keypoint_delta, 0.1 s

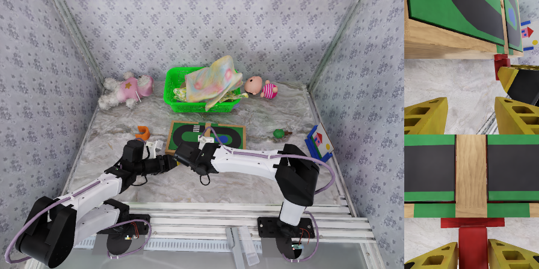R 3 782 396, 3 85 53, 100 1 -8, 22. L -111 778 386, 81 47 34, 55 -82 -16, 40. Camera 869, -1 83 56, 100 1 0

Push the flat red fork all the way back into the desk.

R500499502489497506514497503 L500500500498504500503497499
